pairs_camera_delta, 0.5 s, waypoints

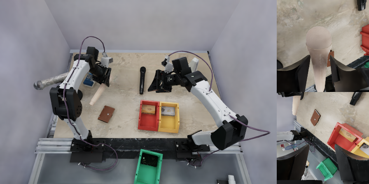R 84 -15 815, -72 8 69, 69 12 71, 65. L -208 -55 945, 36 28 89, 86 27 -43, 46. Camera 951, 0 -48 -88

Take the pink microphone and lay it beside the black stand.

R: position x=+0 y=+0 z=+0 rotation rx=+0.1 ry=+0.0 rz=+0.0 grip=+1 | L: position x=-54 y=+43 z=+53 rotation rx=+5.4 ry=-0.7 rz=+24.2 grip=-46
